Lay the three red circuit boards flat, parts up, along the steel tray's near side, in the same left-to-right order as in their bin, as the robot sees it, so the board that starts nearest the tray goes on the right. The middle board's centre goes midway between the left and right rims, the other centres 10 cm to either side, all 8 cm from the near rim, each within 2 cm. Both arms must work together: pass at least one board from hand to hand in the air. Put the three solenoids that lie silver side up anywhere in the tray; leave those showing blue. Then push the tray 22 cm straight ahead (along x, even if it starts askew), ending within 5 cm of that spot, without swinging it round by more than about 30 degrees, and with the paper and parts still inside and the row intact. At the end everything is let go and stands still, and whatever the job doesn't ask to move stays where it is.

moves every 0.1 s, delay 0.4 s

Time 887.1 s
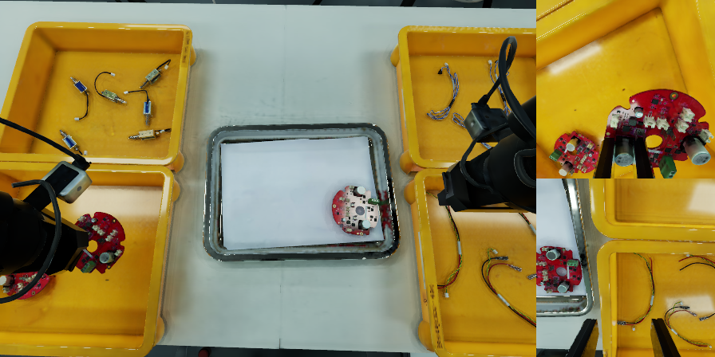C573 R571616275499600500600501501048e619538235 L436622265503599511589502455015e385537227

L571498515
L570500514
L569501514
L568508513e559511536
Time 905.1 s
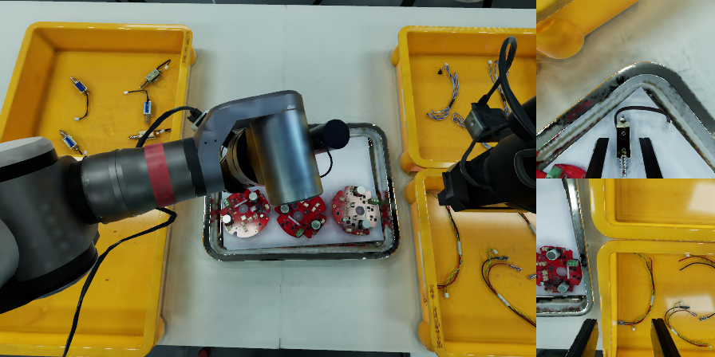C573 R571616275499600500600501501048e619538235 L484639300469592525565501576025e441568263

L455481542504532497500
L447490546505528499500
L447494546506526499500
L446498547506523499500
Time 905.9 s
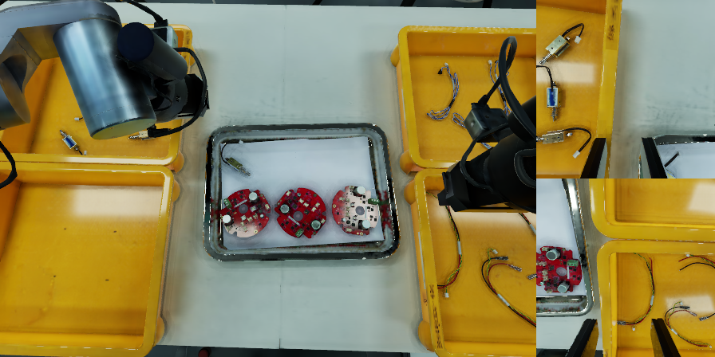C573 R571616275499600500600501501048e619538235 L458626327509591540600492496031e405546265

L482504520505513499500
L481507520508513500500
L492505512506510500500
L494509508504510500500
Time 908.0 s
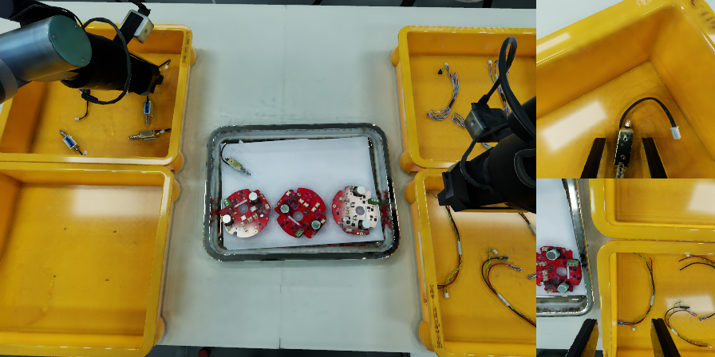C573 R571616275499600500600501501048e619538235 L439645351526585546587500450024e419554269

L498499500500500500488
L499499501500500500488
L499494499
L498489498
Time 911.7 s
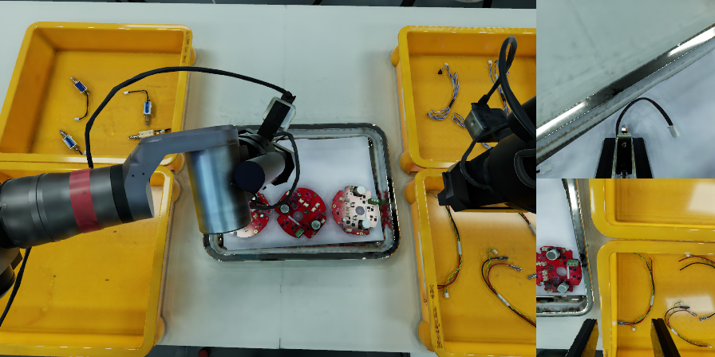C573 R571616275499600500600501501048e619538235 L502644306526584547587500451023e427570257

L500494497
L499487496
L495482496495490497500
L493480496490480494500
L490479497486474493500
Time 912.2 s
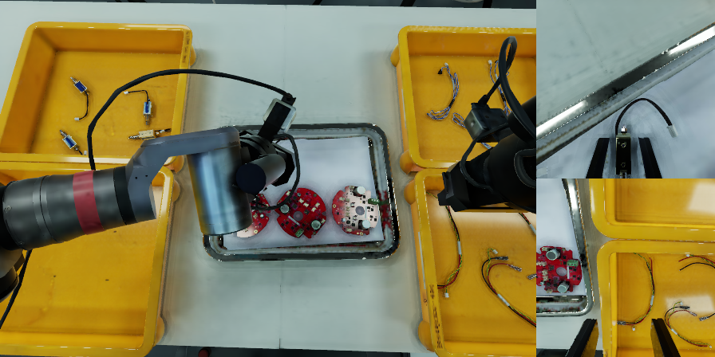C573 R571616275499600500600501501048e619538235 L502643305526585546587500450025e427570256

L486479498485470492500
L482480500486467492507
L478483500486467493507
L473485503487467495500
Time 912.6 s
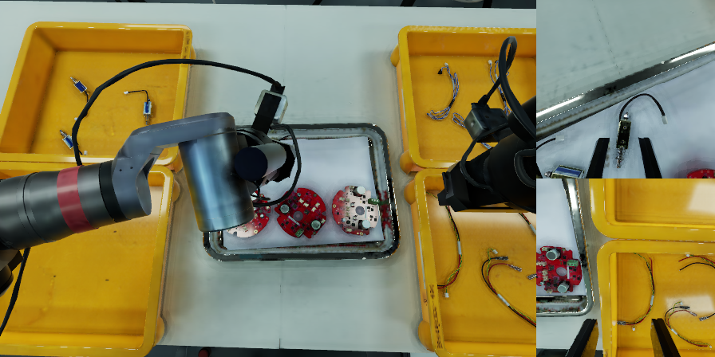C573 R571616275499600500600501501048e619538235 L498634304519590539597487481025e425570255

L469487505488466496500e502505492
L463491508488466496500e500505492
L460494509489465497500
L451497512490464499500
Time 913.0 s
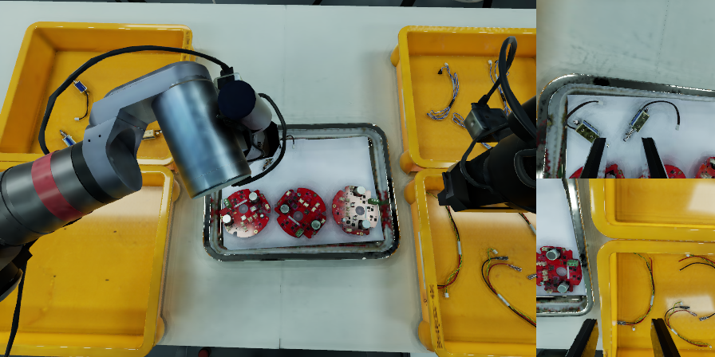C573 R571616275499600500600501501048e619538235 L489628304512595530594480526031e425571254

L448499513491465500500
L444502515491464502500
L446503515492464502500e490490509
L453504513494464503500e493489511
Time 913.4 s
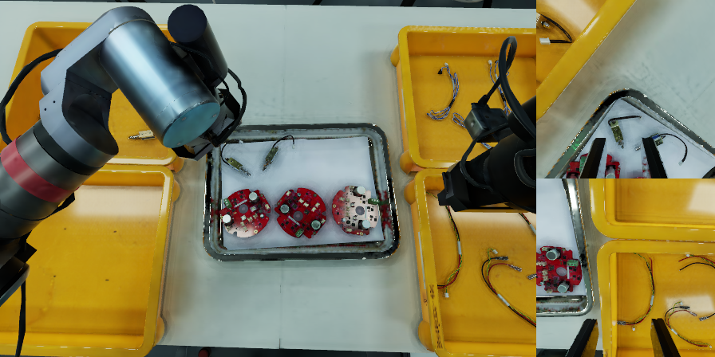C573 R571616275499600500600501501048e619538235 L470625309502599516562486577031e424571253

L458505512495465505500
L468508508495465506500
L475510507496464506500
L485511504497469506500
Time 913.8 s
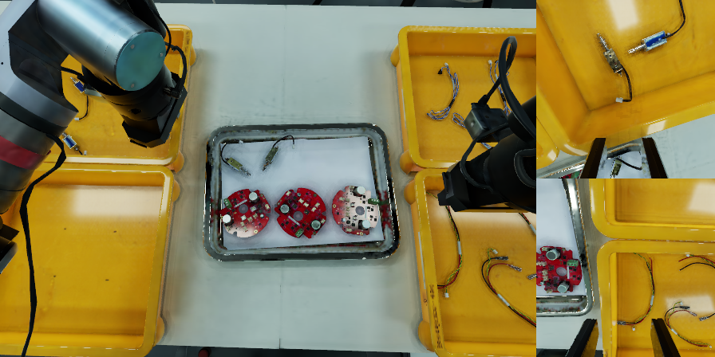C573 R571616275499600500600501501048e619538235 L451627314494600505520496598031e423569255

L491511502498473506500e510494513
L497508501499482504500e506494510
L497504501499490503500
L499502501500495502500
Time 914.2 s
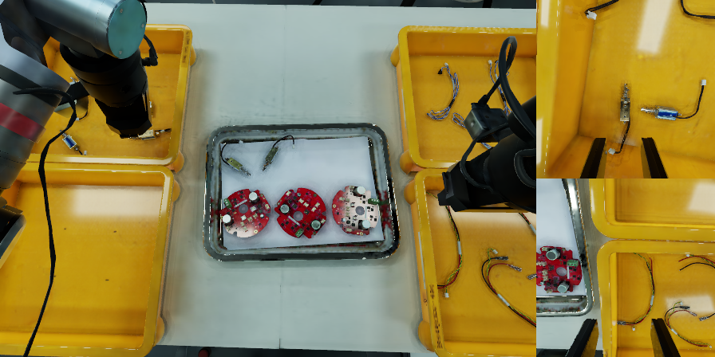C573 R571616275499600500600501501048e619538235 L439631317484598492465502594031e426566260

hold
hold
hold
hold
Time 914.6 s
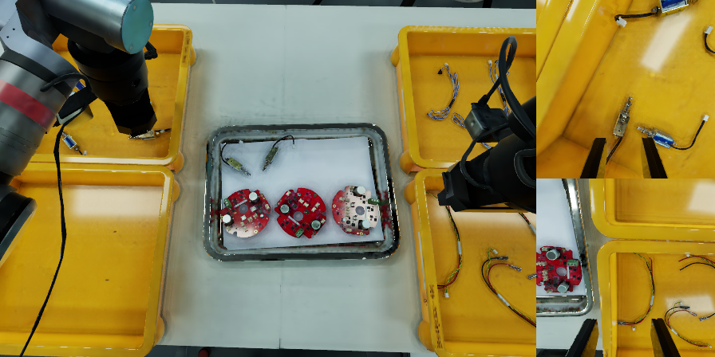C573 R571616275499600500600501501048e619538235 L438633317482598489452501588031e428565263

L499507499
L498515499
L497523497
L497527496
L498523496
L498517497
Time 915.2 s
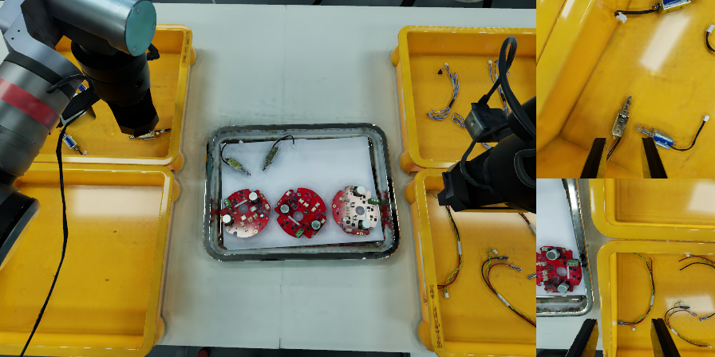C573 R571616275499600500600501501048e619538235 L438636318482598490452500588031e429566263

L499508499499500500469
L500502500499500500469
L501500501500500500482
L501500500500500500488
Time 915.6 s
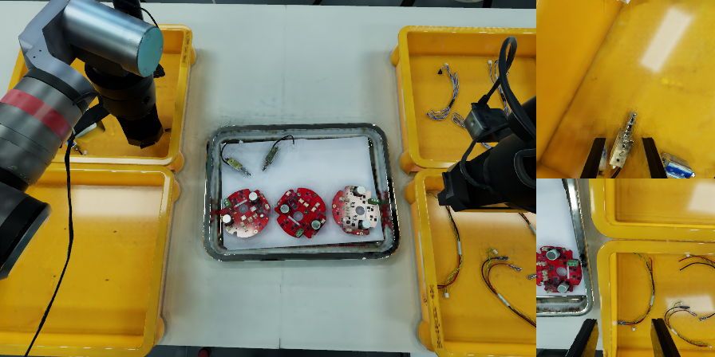C573 R571616275499600500600501501048e619538235 L436645316482598489452501588024e431567262

L500500500500500500488
L500500500500500500488
L501495500
L501490500
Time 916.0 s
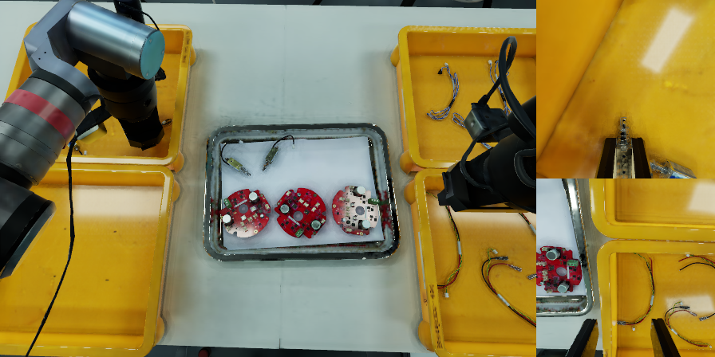C573 R571616275499600500600501501048e619538235 L436646316482598489452501588012e432566263

L500480501
L500473501
L500478502
L499486500e489494502
L498493499e491495502
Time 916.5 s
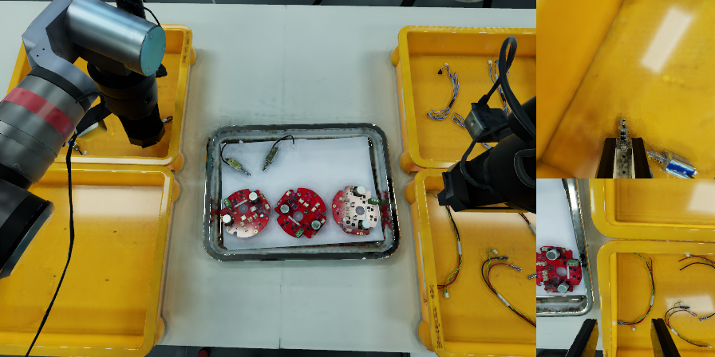C573 R571616275499600500600501501048e619538235 L437641316482598488452501588012e431566263

L497497501
hold
hold
L500493501
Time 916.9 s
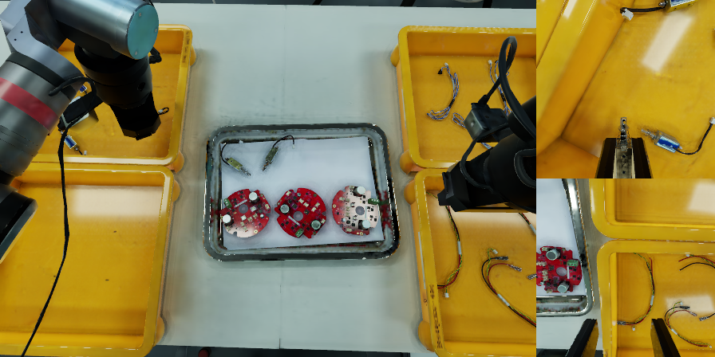C573 R571616275499600500600501501048e619538235 L438635317482598489452501588012e428565263

L500486501
L514475499501508499490
L527469496501517498490
L546477491500519499490e503496506
L556486487500516500490e513496510
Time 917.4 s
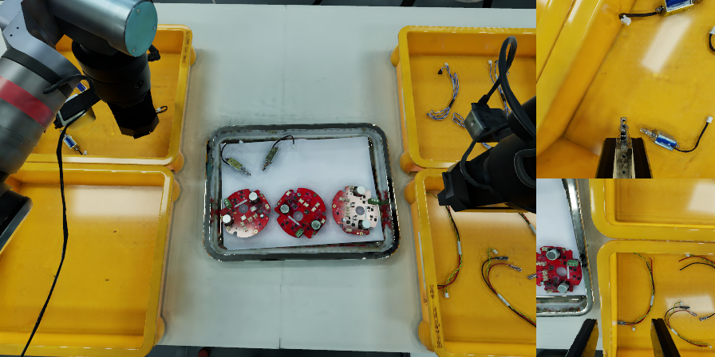C573 R571616275499600500600501501048e619538235 L438632317482598489452501588012e427564264

L563492486501515500490
L566496485500513499490
L566498484500513499490
L565499485501515500490e536494511
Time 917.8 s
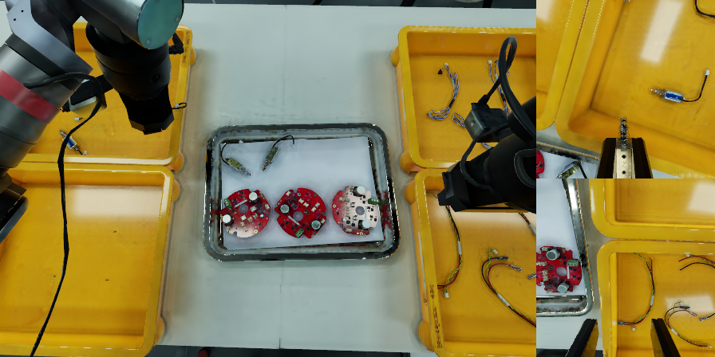C573 R571616275499600500600501501048e619538235 L455622313481598494474501597012e430564265

L564502485500515500490e539492511
L565503485500514500490
L564511484500516500490
L562519485501518501490
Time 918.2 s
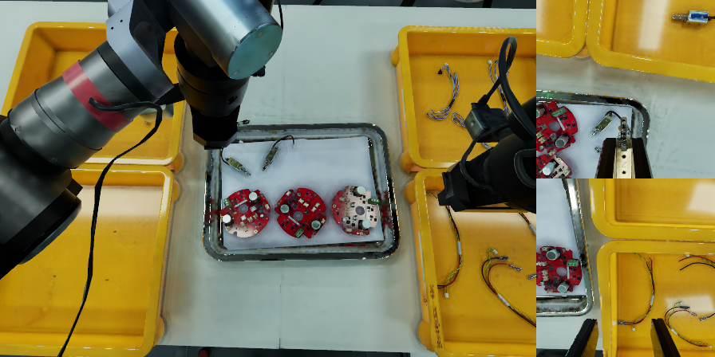C573 R571616275499600500600501501048e619538235 L486622306481598498496501600012e446563268

L546533488501519502490e544489496
L533544492500521501490e538485497
L513539498500513502490
L503530500501505502490
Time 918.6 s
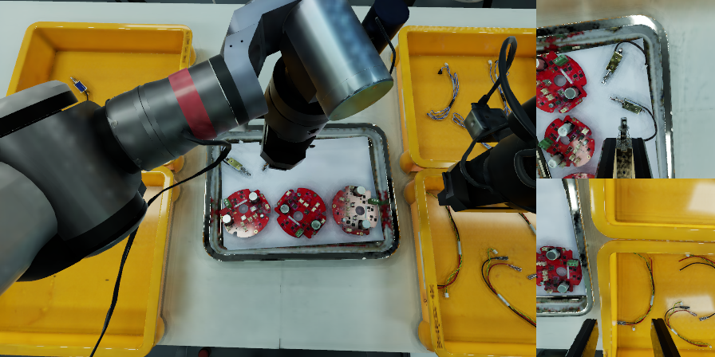C573 R571616275499600500600501501048e619538235 L509626300480598503517501599012e462560269

L497518504502501502514
L496509504502501500514
L499503502501501500512
L499502501
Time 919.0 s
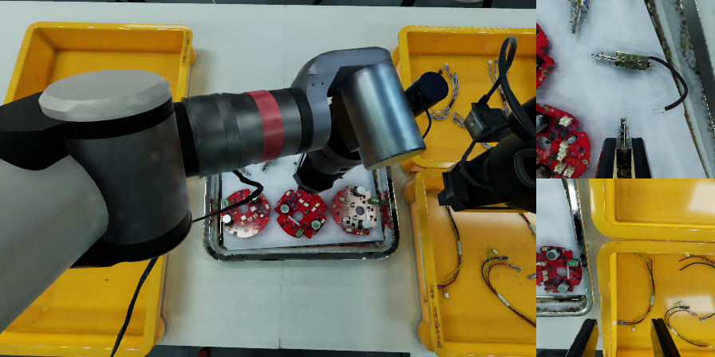C573 R571616275499600500600501501048e619538235 L518642297482598506535501593012e474555269

L499501500
hold
hold
hold
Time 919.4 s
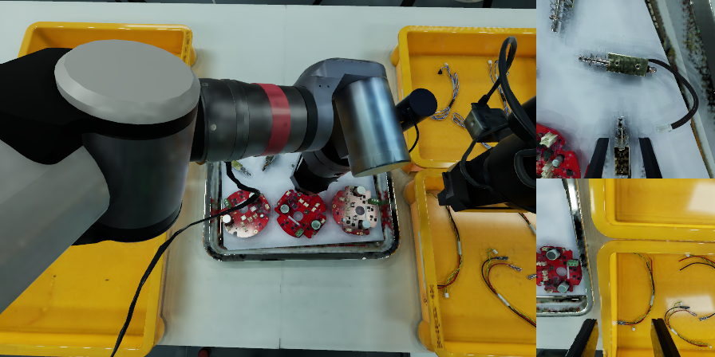C573 R571616275499600500600501501048e619538235 L517645298481598508537499593025e476552271

L501493499
L502486499
L501478496497511499500
L500473490494523498500
L498474472493531497522
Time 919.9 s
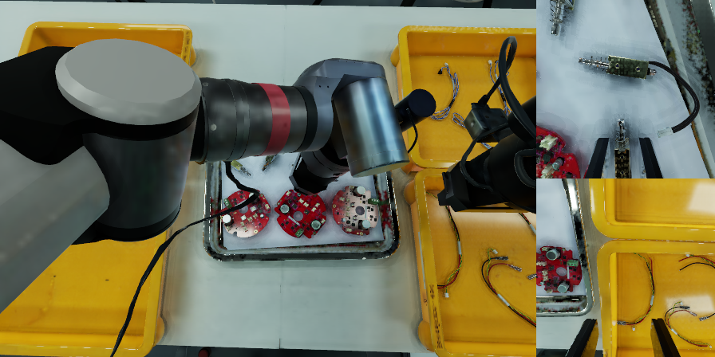C573 R571616275499600500600501501048e619538235 L517644297481598508537500593025e475551272

L496477455493535496522
L492487441494532497513
L490494437495528498500
L490501433495527497500e487516494
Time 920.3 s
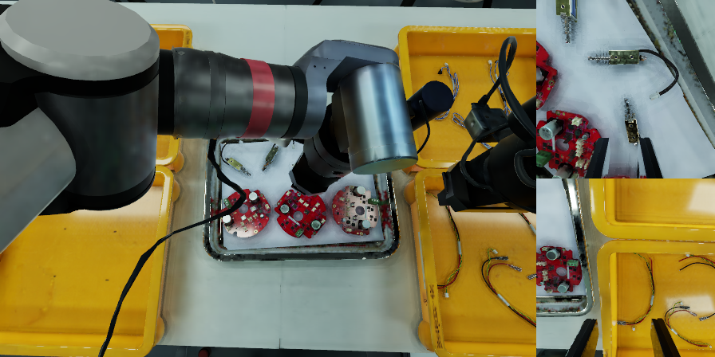C573 R571616275499600500600501501048e619538235 L518634291486599506562504578035e468548277

L490504433496528497500e490520490
L492509446496528497500
L495511461497528496500
L497510481498520497500
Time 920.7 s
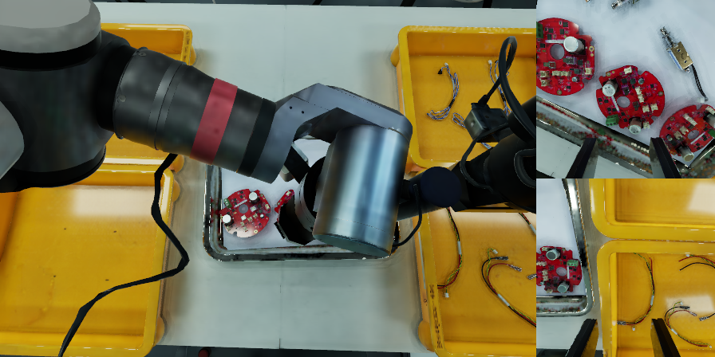C573 R571616275499600500600501501048e619538235 L515630265493600503590505543047e460548279

L498507492498512499500
L499504499500505499500e496505497
Le496505497
hold
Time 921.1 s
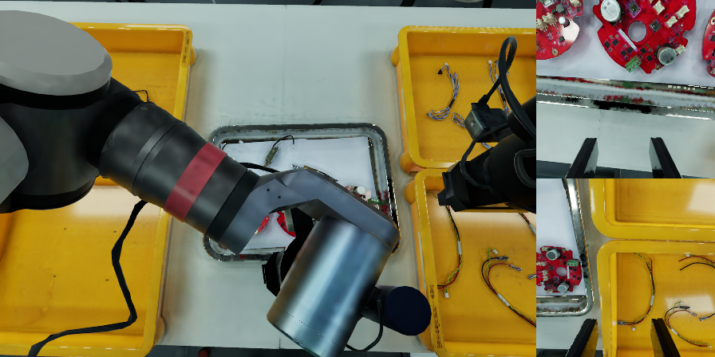C573 R571616275499600500600501501048e619538235 L513634248498600500600502505047e458553276

hold
hold
L499506501
L500512502
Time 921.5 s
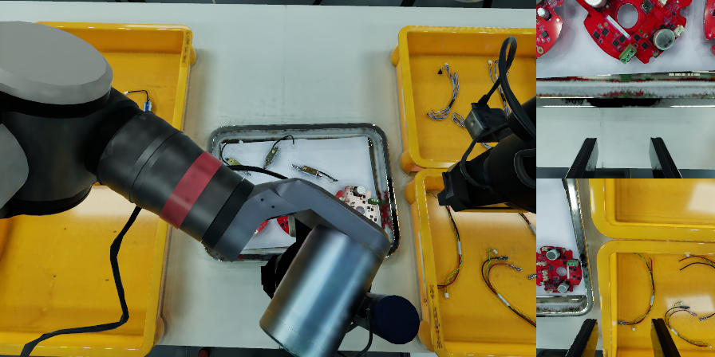C573 R571616275499600500600501501048e619538235 L513635248499600500600501502047e457554276

L499519503
L500521503
L499514505e496511492
L500506507e495508494
L500502510
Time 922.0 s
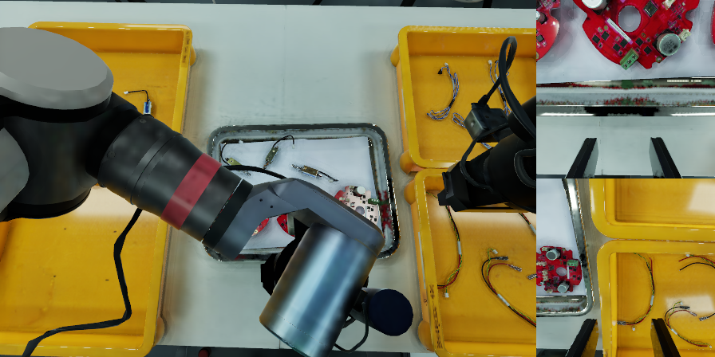C573 R571616275499600500600501501048e619538235 L513639249499600500600501503047e457555275

L500500511
L501500519
L501500527
L501500536
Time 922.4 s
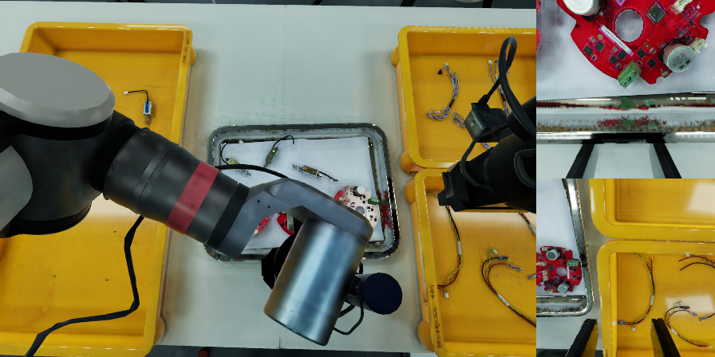C573 R571616275499600500600501501048e619538235 L513643252499600500600501502047e456558273

L501500538e497497503
L501500542e498498502
L501500539
L502500539
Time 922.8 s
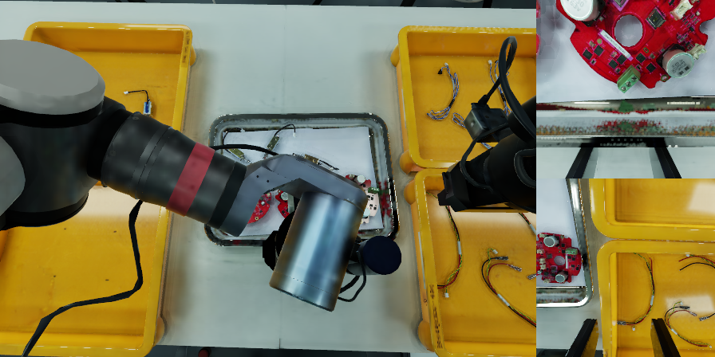C573 R571616275499600500600501501048e619538235 L513643261499600499600501502047e455556275

L502499540
L503499538
L503499538
L503499539
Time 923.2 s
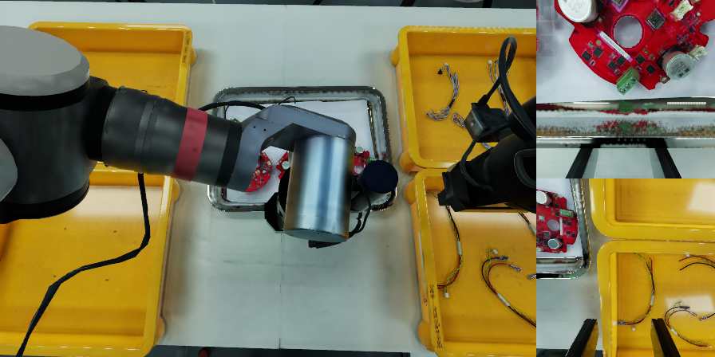C573 R571616275499600500600501501048e619538235 L514643277499600500600501502047e455554276

L503499539e517500497
L504499536e519500495
L503501530
L503500522
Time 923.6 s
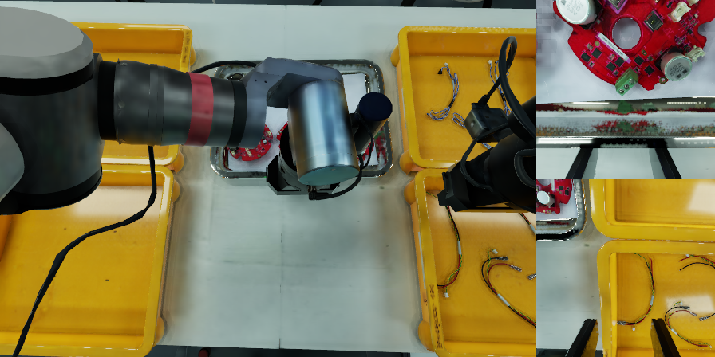C573 R571616275499600500600501501048e619538235 L515643293499600500600501502047e459552277

L502499515
L502499507
L501499503
hold
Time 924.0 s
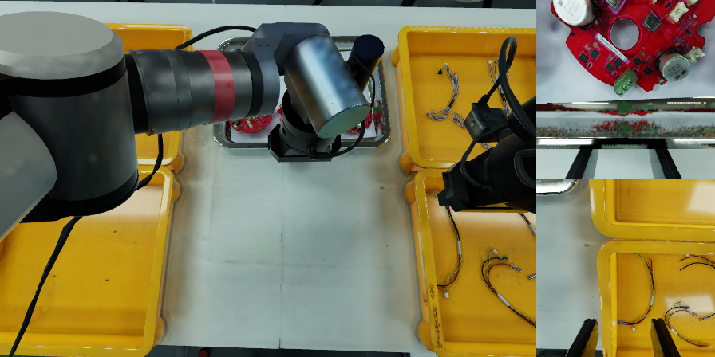C573 R571616275499600500600501501048e619538235 L516643306499600500600501502047e466551276

hold
L501497494
L501494487
L499476484
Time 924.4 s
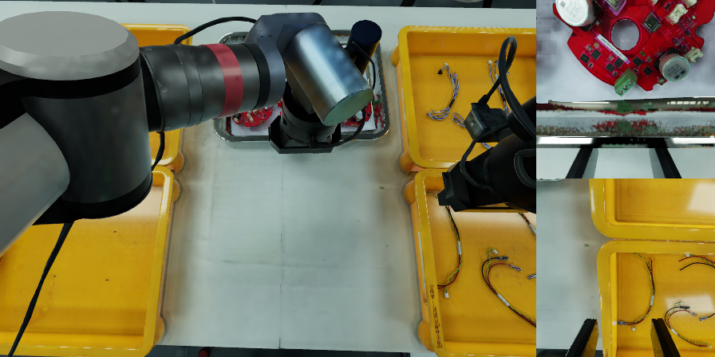C573 R571616275499600500600501501048e619538235 L516643307499600500600501503047e466550276

L498460483
L497453474
L495454461
L494472447
L492489439
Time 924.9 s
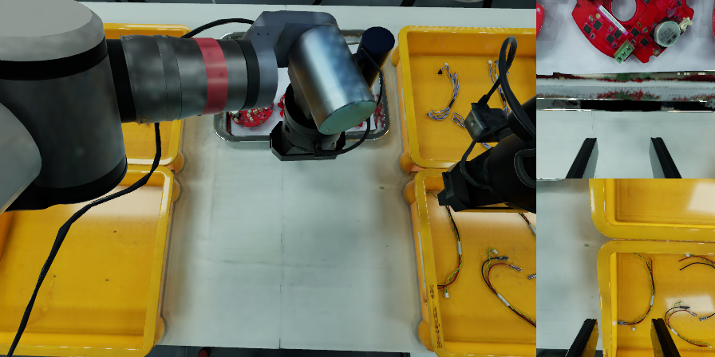C573 R571616275499600500600501501048e619538235 L516633301499600500600501503047e460548279

L490499431e489522489
L490500432e495526486
L494500437
L494499444
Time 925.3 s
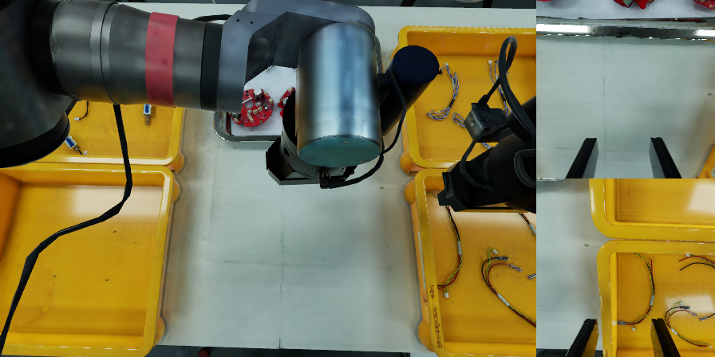C573 R571616275499600500600501501048e619538235 L513621277499600501600501503047e451546281

L495499461
L497500475
L499501489
L500501495e503498502
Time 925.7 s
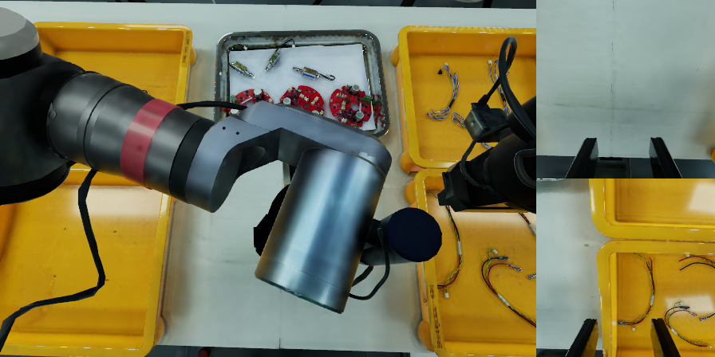C573 R571616275499600500600501501048e619538235 L510620253499600500600501503047e450553278

Le502496502
hold
hold
hold
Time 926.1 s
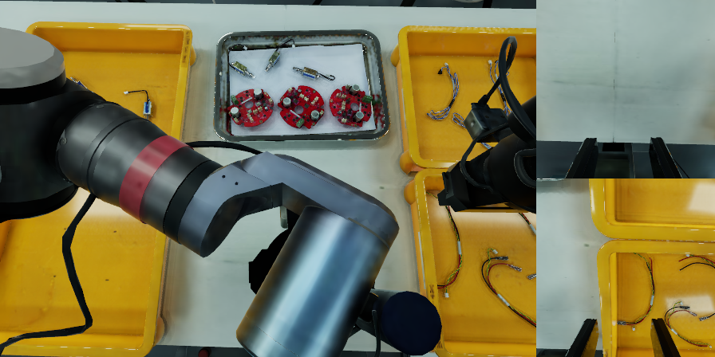C573 R571616275499600500600501501048e619538235 L509620249499600500600501503047e451554276

hold
hold
hold
hold
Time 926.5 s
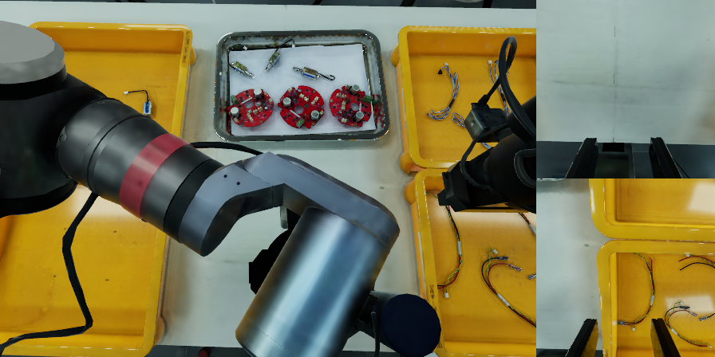C573 R571616275499600500600501501048e619538235 L509620249499600500600501503047e451554277

hold
hold
hold
hold
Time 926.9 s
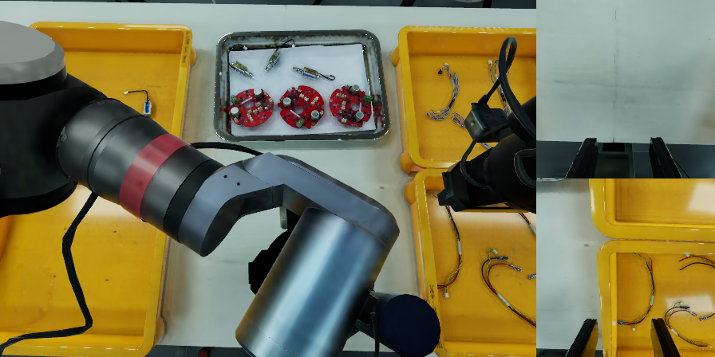C573 R571616275499600500600501501048e619538235 L509620249499600500600501503047e451554277

hold
hold
hold
hold
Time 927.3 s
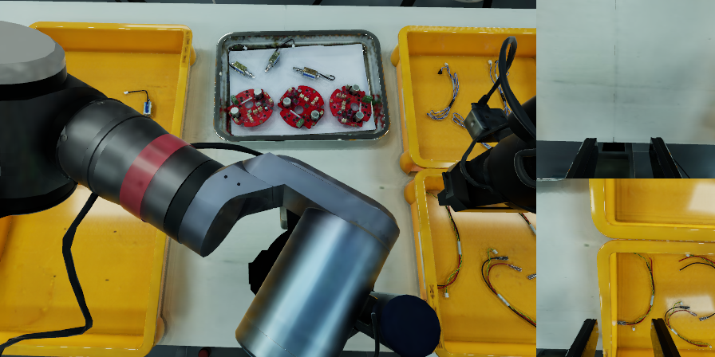C573 R571616275499600500600501501048e619538235 L509620249499600500600501503047e451554277

done
